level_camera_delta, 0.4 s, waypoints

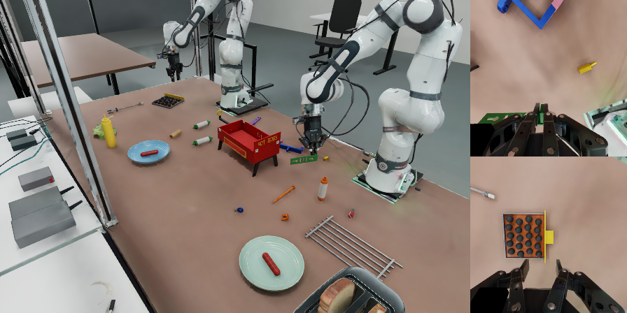R -392 656 1942, 0 100 0, 49 0 87, 51. L 354 724 1127, 9 92 -38, 98 -1 22, 7. Camera 806, 0 55 84, 100 0 0

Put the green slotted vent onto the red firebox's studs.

R500500500500500500499 L500346510503510502493
